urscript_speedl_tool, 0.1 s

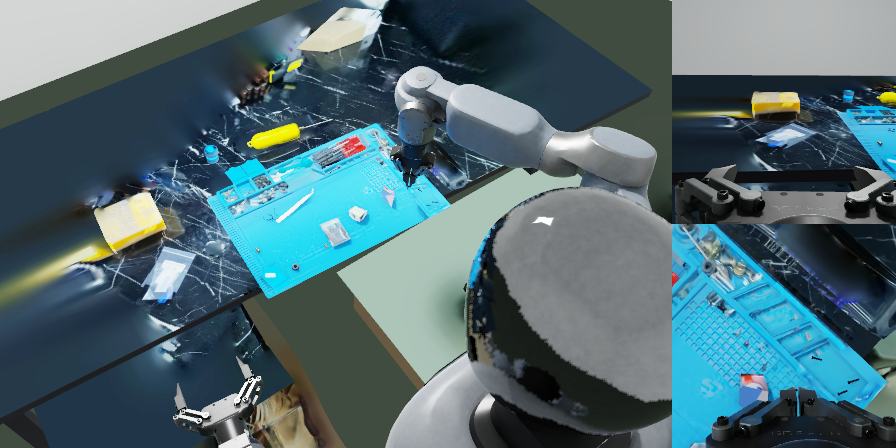R 164 1079 889, 2 99 10, 96 0 -27, 3. L -216 1015 428, -42 28 86, 90 -2 44, 103. Camera 1128, 0 81 59, 100 0 0

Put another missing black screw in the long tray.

speedl(in_tool([0.075, 0.110, 0.032, 0.01, -0.01, -0.05]), a=5) # right
rq_move(252) # right
speedl(in_tool([0.000, 0.000, 0.000, 0.00, 0.00, 0.00]), a=5) # left
rq_move(0) # left
